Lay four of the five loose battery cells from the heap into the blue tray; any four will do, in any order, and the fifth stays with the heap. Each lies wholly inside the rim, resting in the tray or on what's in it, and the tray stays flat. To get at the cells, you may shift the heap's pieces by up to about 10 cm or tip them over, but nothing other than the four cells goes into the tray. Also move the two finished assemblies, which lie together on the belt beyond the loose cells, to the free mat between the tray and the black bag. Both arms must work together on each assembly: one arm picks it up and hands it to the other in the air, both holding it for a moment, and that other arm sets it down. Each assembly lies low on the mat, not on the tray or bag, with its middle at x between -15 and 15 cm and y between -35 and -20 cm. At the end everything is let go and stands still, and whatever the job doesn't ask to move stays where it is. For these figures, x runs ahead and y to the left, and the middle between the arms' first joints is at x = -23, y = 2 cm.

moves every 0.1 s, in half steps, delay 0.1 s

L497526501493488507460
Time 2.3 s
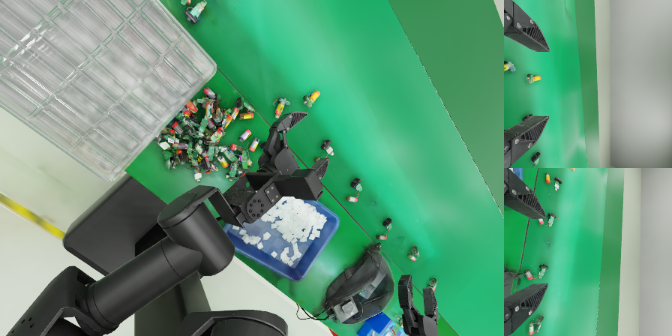C615 R678631130547557567582500442108e580621055 L593635233584529546549496413108e468609158

L496552502484478516460
L499562497480474518460e527526506
L500558500482472516460e531530514
L501562496483474518472
L502564497480474518482
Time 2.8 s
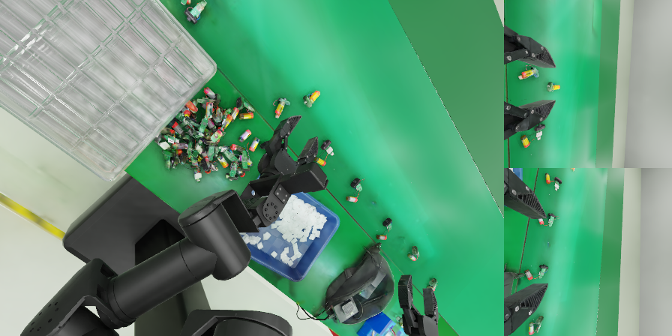C615 R678631130547557567582500442108e580621055 L591651234565549558569494428051e476614157

L502564497480472518492e565538496
L502560501482472516500e565536503
L506536499489486509500
L506530499490486508500
L497538501489482512500e538518511
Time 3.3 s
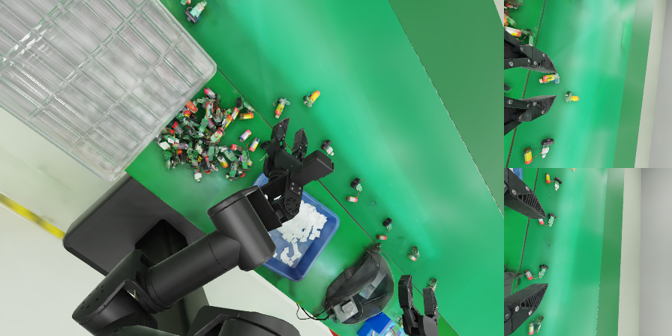C615 R678631130547557567582500442108e580621055 L589666234543566561584495446044e490621156

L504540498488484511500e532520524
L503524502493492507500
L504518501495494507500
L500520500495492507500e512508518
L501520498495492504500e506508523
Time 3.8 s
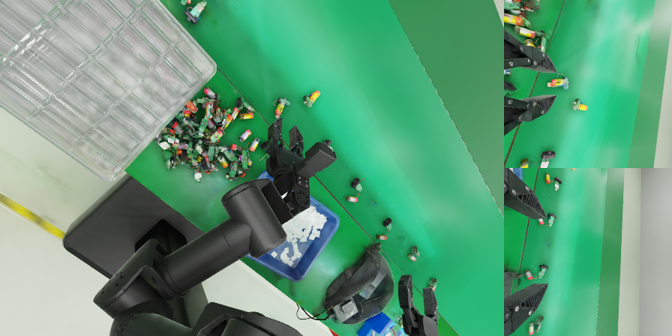C615 R678631130547557567582500442108e580621055 L589672234533573560589498454044e495624159

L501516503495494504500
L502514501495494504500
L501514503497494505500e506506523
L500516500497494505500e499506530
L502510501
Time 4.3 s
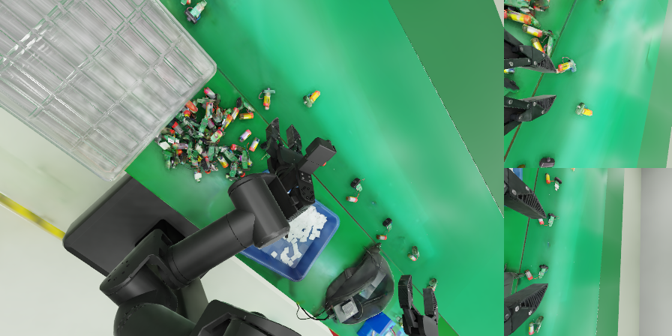C615 R678631130547557567582500442108e580621055 L589676234526576559591500460044e497626162

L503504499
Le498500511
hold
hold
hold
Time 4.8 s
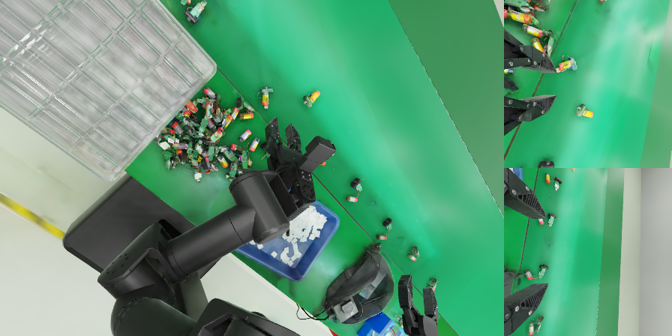C615 R678631130547557567582500442108e580621055 L589676234526576559592500460044e498626165

hold
L495502507494486501492
L489504517492472502492
L485504526490466500494e535510512
L484504528489464502500e526510530
L481502531491464503500
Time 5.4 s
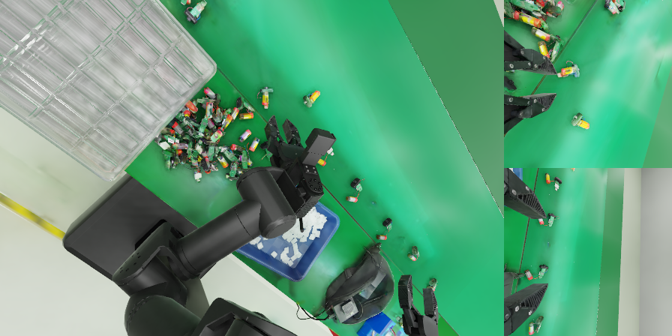C615 R678631130547557567582500442108e580621055 L586677237511581557598500481037e503628165

L487502530492466502500
L487514530493470500500e522506532
L488526535493476500500e516506537
L492534533496488502500
L496536531
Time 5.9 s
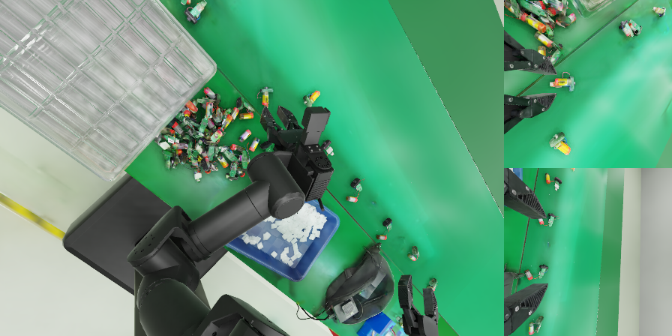C615 R678631130547557567582500442108e580621055 L583682244498585553600500503037e508629172

L495536525e485500543
L493534524e479498551
L496518517502500501463
L499506504500500500463
L500500500500500500474
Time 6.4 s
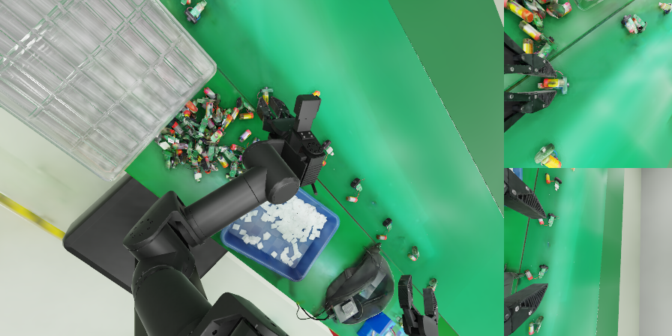C615 R678631130547557567582500442108e580621055 L583688249498585553600500504020e507629179

L500500500500500500481
L500500500500500500481
L500500500500500500481
L499468502
L499436502
L503418507
L501420506e540504459
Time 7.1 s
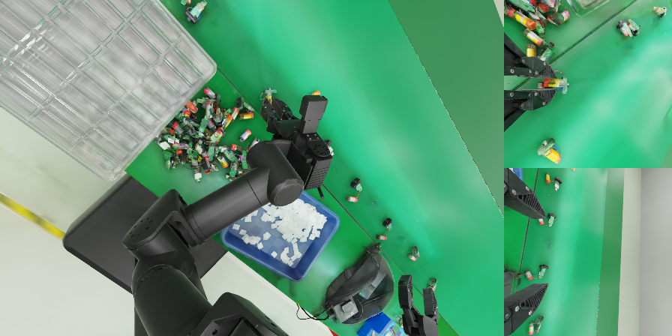C615 R678631130547557567582500442108e580621055 L583676248498585553600501503020e508629178

L501452506
L499484502
L495498504
hold
hold
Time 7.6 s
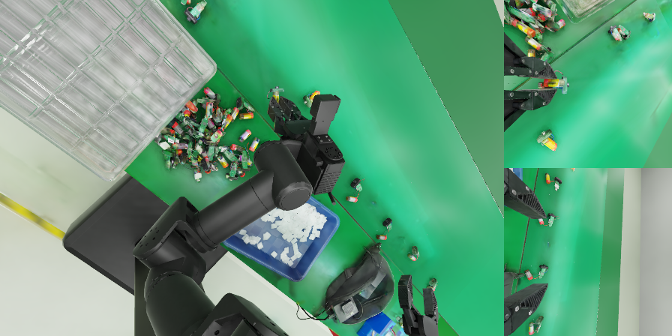C615 R678631130547557567582500442108e581620054 L583672249498585553600500504020e511630175

R495506511498492499460 L511498491500514500490
R490514522497484501460 L522498479500528500490
R484522528494478501460 L530498470500536500490
R482522529496476499472 L533498466500538500490e458492554
R481522531496474499489 L535498466500538500490e459490564
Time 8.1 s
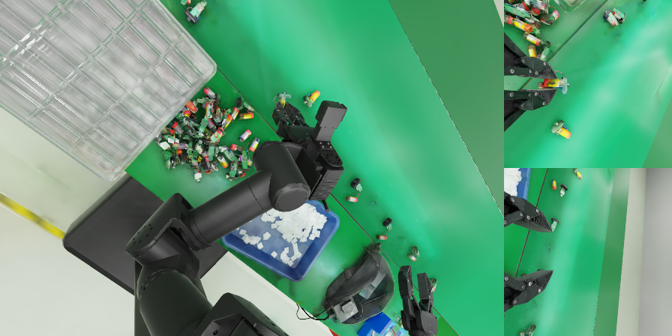C615 R675634135538559572589498454065e584619051 L589672243511585551598499482020e507629179

R481524531494474501500e538480465 L533498469502540501490
R483524532493476500500e543480469 L538496465502540501490
R485524529493476500500 L536496469502540501490
R484522530496476499500 L537496467500540500490
R486520531496476499500 L536496469500538500490
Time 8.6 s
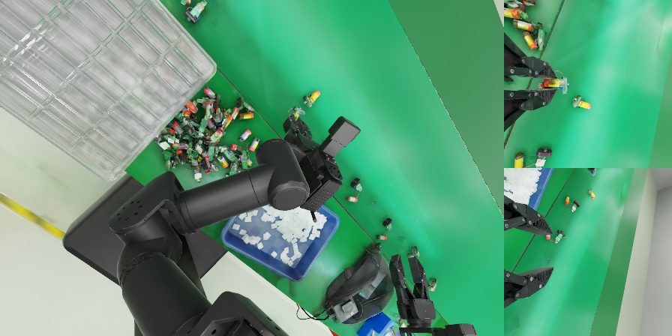C615 R671639143522562575597496475062e593614045 L597672235527585545586500449020e502627191

R483522532494476501500 L537496467500538500490
R483520532494474498500 L537496467503540499490e502488547
R483520532496474499500 L534498468502540501490
R486522531496476499500 L534498468500540500490
R486520531496476499500 L536496469500538500490
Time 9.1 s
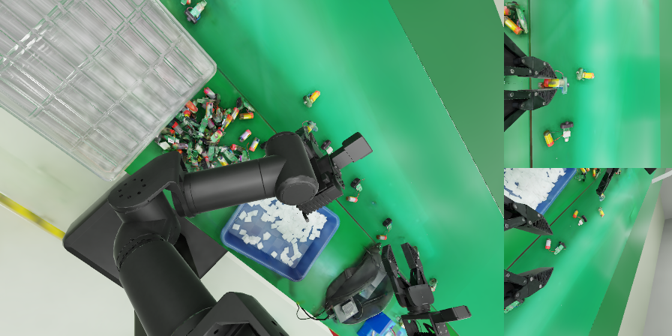C615 R667645151506565576600496496062e604611043 L606671226542585533563499422020e503624202

R483520532494474498500 L533498469502538501490
R486520531494476498500 L534498468502540501490
R486520531496476499500 L534498472502538501490
R486518531496476499500 L535496470500538500490
R487520533494476498500 L533496469500538500490
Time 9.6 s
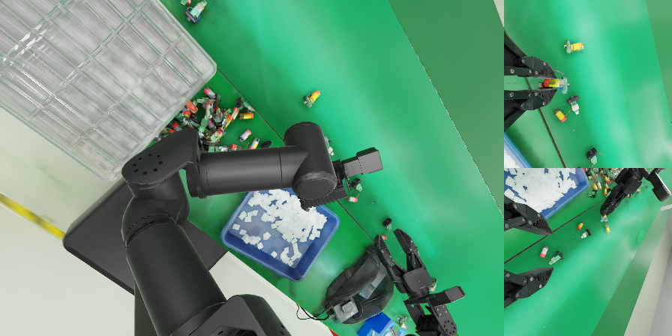C615 R662650159490568572598496518062e615609046 L615670217550585516533499405020e508620213

R486518534494474498500 L533496469503540499490e528464562
R486518531496474499500 L535498470503540499490e531458565
R487518533496476499500 L534498472502538501490
R487520533496476499500 L533498469502538501490
R487518533497476498500 L533496469503538499490
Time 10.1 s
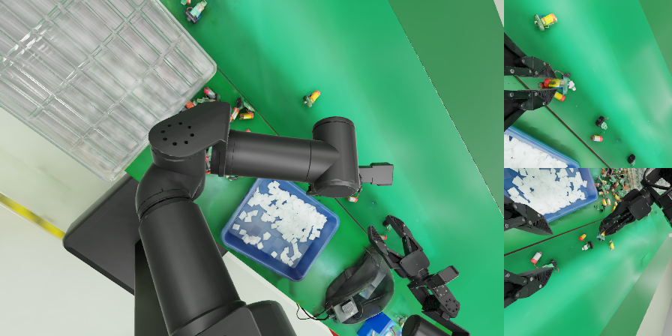C615 R658655167474571565592497540062e625608053 L624669209553584498498499400020e517612226

R489518531494476498500 L532498471503540499490e544452549
R486518531494476498500 L535498470502540501490e548450547
R486516534497476498500 L533498476503538502490
R486518534496476499500 L534496472503538499490
R486518534496476499500 L533498469503538499490
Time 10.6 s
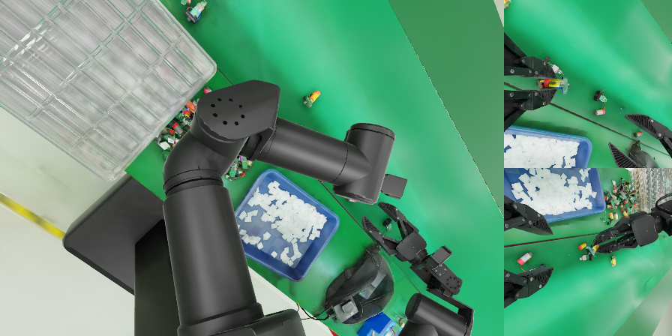C615 R654660174462575555581498558062e633608063 L632669200550584480464500407020e527602234

R493508524498486499500 L520500482502522501490
R494506520498488499500 L517500485502518501490
R492510516497486501500 L517500482500522500490
R492510519497486501500 L520498482500522500490
R495506514498490499500 L511500491502514501490
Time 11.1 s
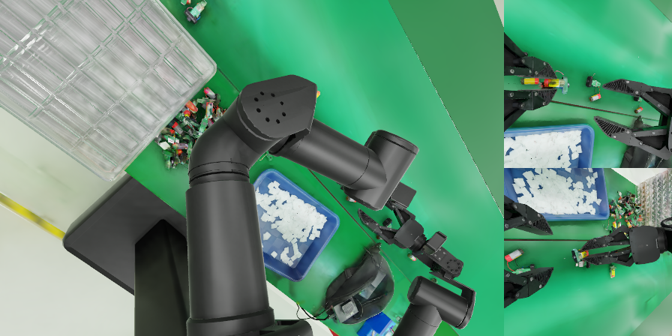C615 R652663179456576548573499569062e636608071 L637668195544585471445500416020e535596237

R497504512498492499500 L510502492500512500490
R495506511498492499500 L508502491500512500490
R495506511500494500500 L508502491500512500490
R496504509500494500500 L510500490500512500490
R496506509497492501500 L508500491502510501490
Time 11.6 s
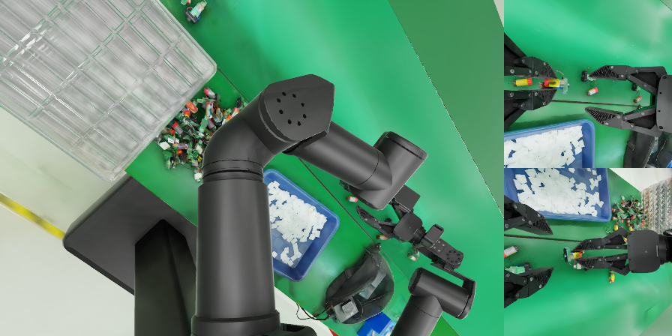C615 R651664181453576544569500573062e638608076 L640668193541585466437500423020e539593238

R496504509498494499500 L507500493500508500490
R498500506 L505500496
hold
hold
hold
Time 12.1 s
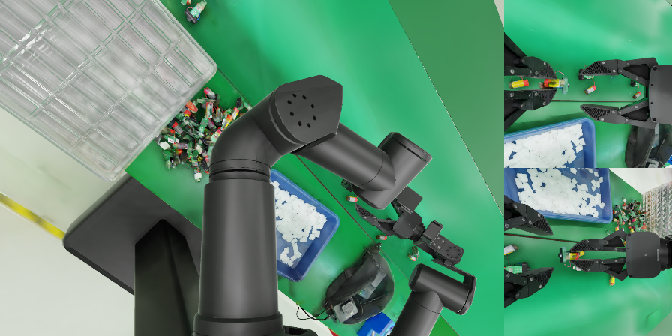C615 R650665182452577543567500574062e638608078 L641668192540585465434500425020e541592238

R489504512
R484508520
R480510523
R486508517499498502500
R487508513
R489506509
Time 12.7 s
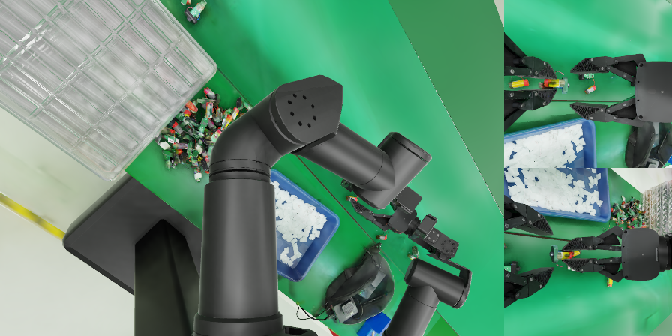C615 R646667187452577542566500575062e637610081 L641668192540585465434500425020e541592238

R490506508
R492506509
R492506509
R493506507
R495504504500502500460
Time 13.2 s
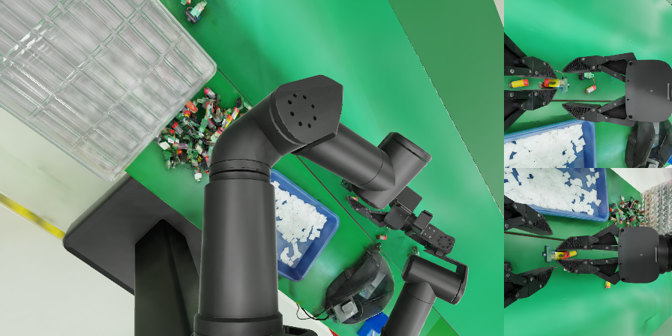C615 R644668189452577542566500576062e637610083 L641668192540585465434500425020e541592238

R499502502500502500460
R498502499500500500460
R501502498500500500466
R501502498500500500466
R501502498500500500466
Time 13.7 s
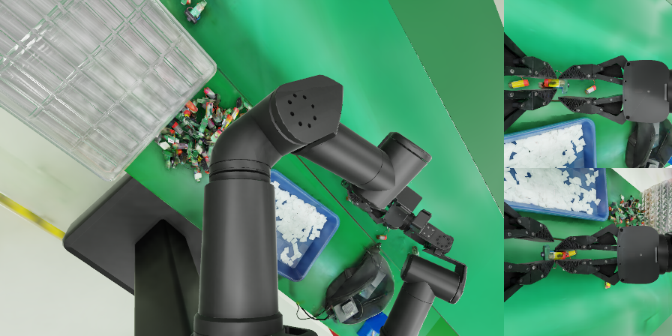C615 R644668189452577542566500575035e636611083 L641668192540585465434500425020e541592238

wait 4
L500500500500500500524
L500500500500500500524
L500500500500500500521
L500500500500500500509
hold
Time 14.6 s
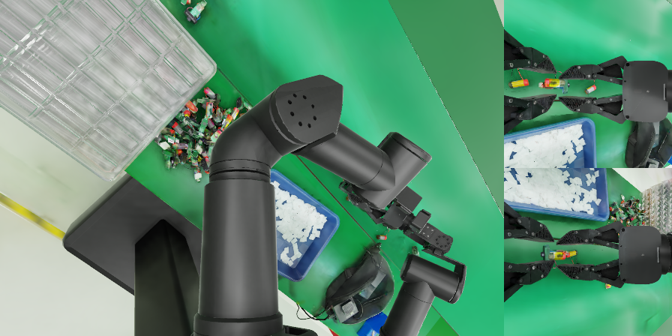C615 R644668189452577542566500575035e636611082 L641668192540585465434500425042e541592238

hold
hold
hold
R516498480500504500490 L485490514500500500515
R533498459500506500490 L469482527500498500515
R533504440500514500490 L463482543501490498512
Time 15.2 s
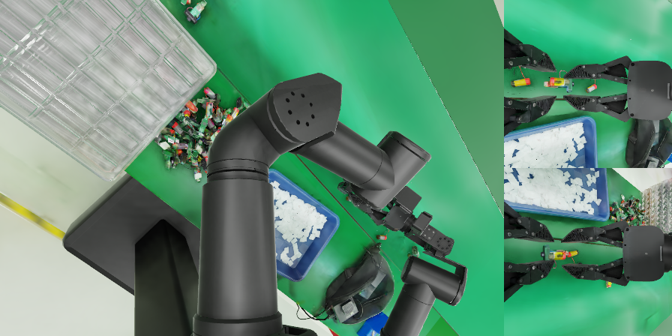C615 R647668185453577543568500574035e636610078 L637667194540585464434499425054e537592239

R521504437500520500490 L463484547502484497505
R510508429499526502490 L463496547501478498500
R508506428499526502490 L466504547499472497500
R505508426499526502490 L470510545499468497500
R506508427499526502490 L471514543499466497500
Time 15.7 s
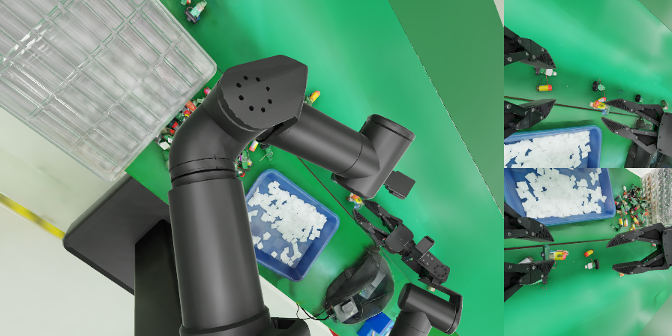C615 R653668168465577554583499555035e629608059 L629666207550583476454502411058e523593241

R505508426499526502490 L472514541498468496500
R506508427499528502490 L469516542498468496500
R505508426499528502490 L471514543499466497500e449528479
R505510426499526502490 L472514541499466497500e453528477
R505510426499526502490 L470514540498468496500
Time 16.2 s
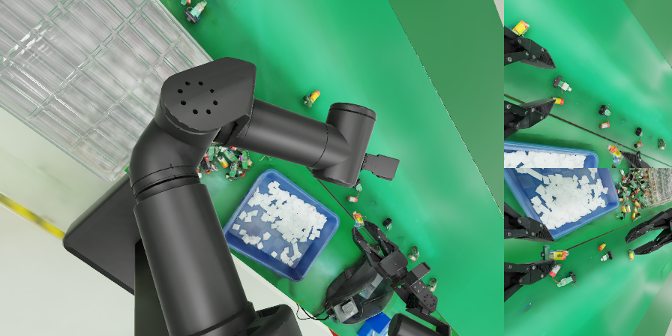C615 R655669152477576561593499536035e619604044 L624668217557581491480503402058e512597239

R505508426499528502490 L471514543498468496500
R505510426498528503490 L471514543499466497500
R504514427498526503490 L472514541499466497500
R505528436499524502490 L470516540498468496500
R503542442499522502490 L471516543499468497500
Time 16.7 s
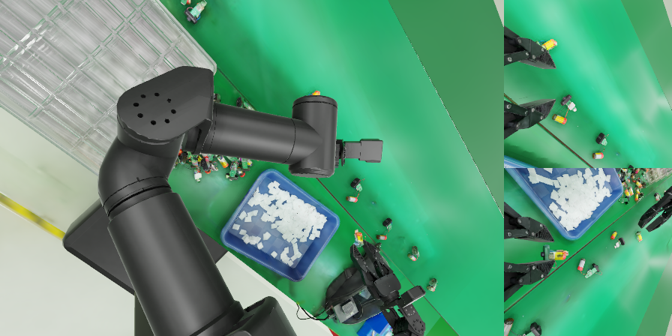C615 R658672136492577564599499514035e606601034 L618671228561579507509502400058e502600235

R501556460499516502490 L469516542498468499500
R500558476499508502490 L472514537498472499500
R495542489 L478512529500480500500
R498532496 L482510526499480497500e481512482
R499526502 L482508529499480497500
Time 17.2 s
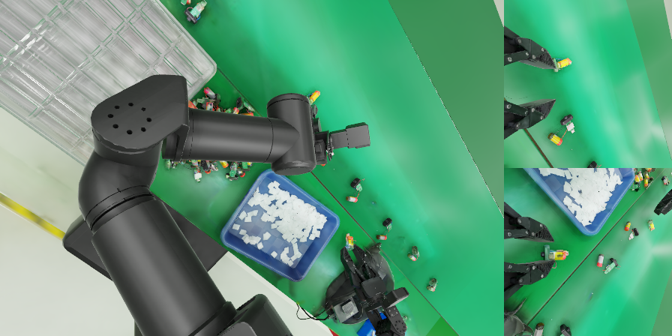C615 R658684129496577564600500507035e600603033 L612673237560577522533501406058e496602231

R499524502 L480510525498480499500
R499516502 L486508517500488500500
R499508502502502501518 L489506512500490500500
R499502502502502501518 L490506515500490500500
R499502502500500500516 L491506513500490500500
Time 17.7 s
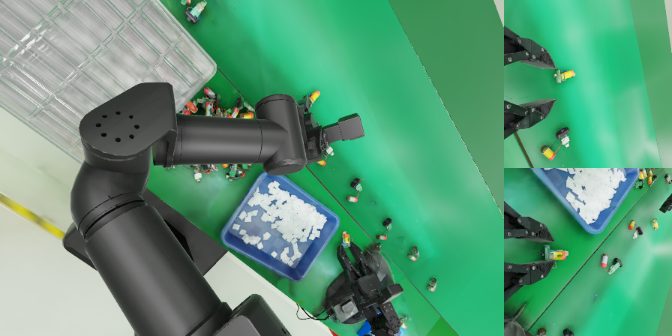C615 R658686130496577564600500506048e600604034 L610675241557577528543501410058e493604228

R500502500500500500507 L491506513501490498500
L492504512499490497500
L489506512500490500500
L490504510500494500500
L495502504
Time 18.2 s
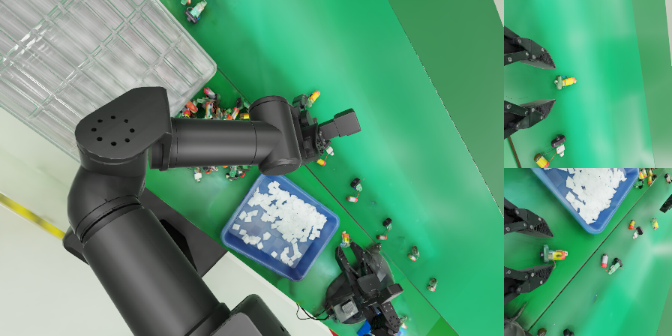C615 R658686129496577564600500506052e600604034 L608675243557576531549500413058e492605227

L497502505
L498502503
L498502503
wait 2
R499478494 L511518512500504500500
R501458488 L521538522500510500500
R501448484 L526544522501510503500
